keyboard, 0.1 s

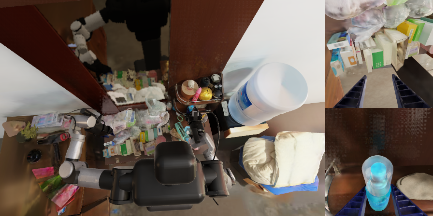R 208 1160 389, -11 33 94, 99 0 12, 40. L -376 1160 179, 29 95 -11, 94 -26 22, 46. Camera 1331, -1 95 32, 100 1 0

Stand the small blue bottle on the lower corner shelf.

R> z18 L> x1
